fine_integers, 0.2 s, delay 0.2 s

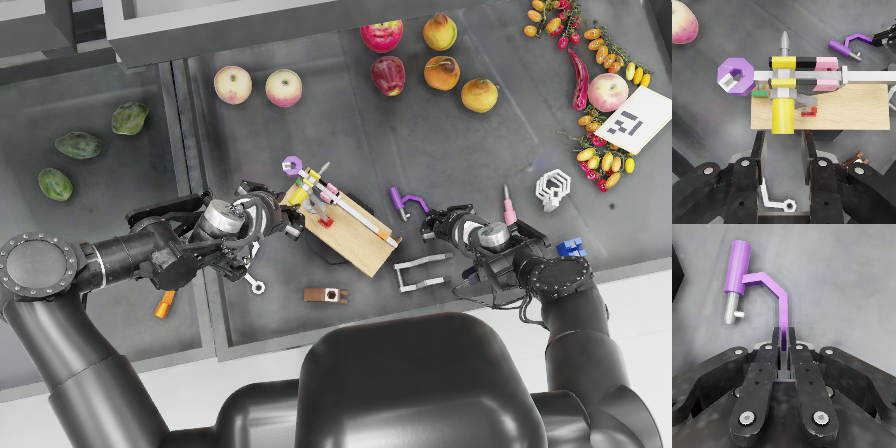R 399 -207 22, 45 25 -86, 39 -92 -6, 8. L 389 90 259, 36 -33 -87, -69 -73 0, 31. Camera 95 30 1314, 23 -2 -97, -9 -100 0
39852,-20707,2155,-28264,-5485,-7521,758,38888,9017,25870,26705,-10649,6960,3073

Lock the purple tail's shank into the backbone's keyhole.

39281,-20535,5672,-28083,-5973,-7969,0,37465,9859,29663,24976,-7410,6434,3048
